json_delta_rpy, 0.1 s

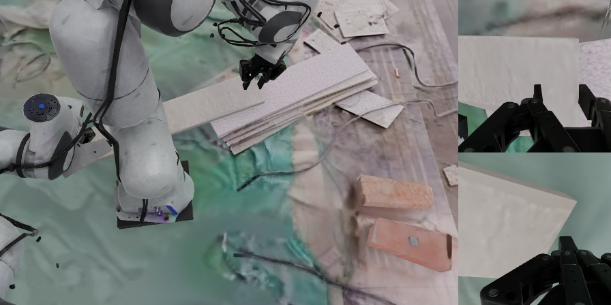R -258 468 15, -16 22 -96, -86 -50 3, 0. L 276 560 112, -31 -4 -95, 94 12 -31, 43. Camera 126 -32 927, 6 43 -90, 99 -13 0

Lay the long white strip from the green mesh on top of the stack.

{"right": {"grip": 0.01}, "left": {"position": {"x": 0.4, "y": 0.2, "z": -1.9}, "grip": 0.48}}
